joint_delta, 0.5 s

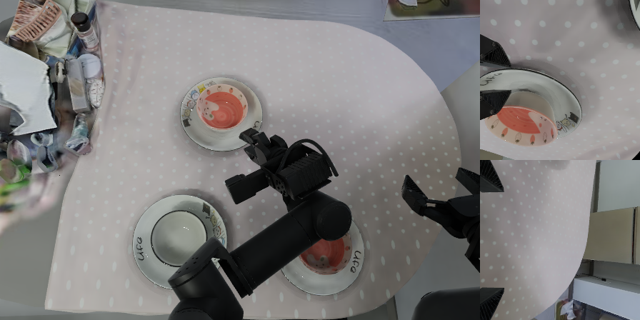R joints 25 -22 -16 -160 -56 72 -29, 372 -219 194, 81 12 -58, 16 -99 2, 108. L joints -24 4 -57 -86 75 -85 82, 472 138 63, 56 34 -75, 64 40 66, 31. Camera 132 217 878, 34 -7 -94, 1 -100 8

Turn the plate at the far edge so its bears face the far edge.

L520490522501497516499501
